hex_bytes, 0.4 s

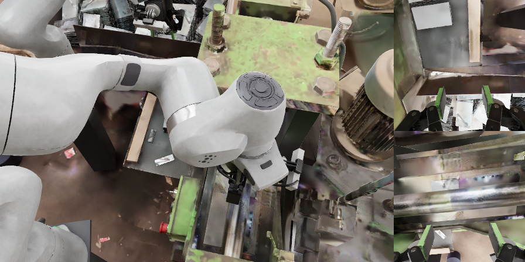R 93 713 272, 2 100 0, -27 0 -96, 84. L -105 751 766, 1 100 0, -98 1 18, 59. Camera 974, 0 87 49, 100 0 0

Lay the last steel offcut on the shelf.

9B478C97F7EE7FE79800080080080080080080050F
